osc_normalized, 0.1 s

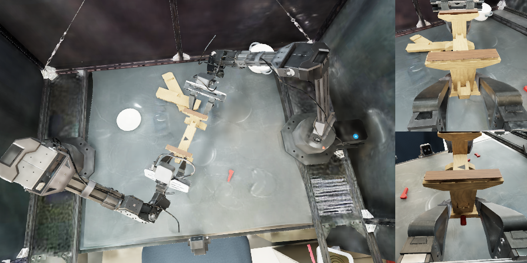R 98 -39 130, -84 43 -34, 46 89 0, 34. L -41 34 134, 83 -44 -34, -47 -88 0, 33. Camera -222 -22 923, 31 -2 -95, -10 -99 -2

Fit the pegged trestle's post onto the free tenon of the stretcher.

[-0.016, 0.008, -0.001, 0.000, 0.000, 0.000, 1.00, 0.000, 0.000, 0.000, 0.000, 0.000, 0.000, 1.00]
